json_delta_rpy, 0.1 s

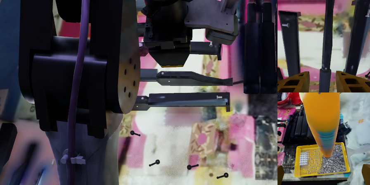R 191 -218 311, 83 0 -56, 0 -100 -1, 93. L 401 122 76, 0 0 -100, -100 -3 0, 28. Camera -109 2 714, 55 22 -81, 12 -98 -18

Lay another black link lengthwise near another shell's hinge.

{"left": {"position": {"x": -6.8, "y": -4.6, "z": -0.3}, "rotation": {"roll": -0.2, "pitch": -0.5, "yaw": 0.7}}}
